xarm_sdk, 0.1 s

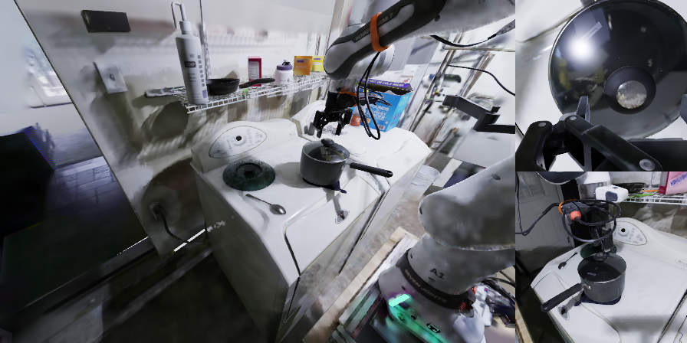R 454 -154 194, 0 -1 -100, 33 94 -1, 86. Camera 79 477 499, 65 -49 -58, -59 -81 1
arm.set_servo_cartesian([453.7, -154.3, 193.9, -179.5, 0.3, 160.7])
arm.set_gripper_position(832)

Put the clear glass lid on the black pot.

arm.set_servo_cartesian([450.0, -153.0, 246.1, -179.7, 0.0, 160.7])
arm.set_gripper_position(850)
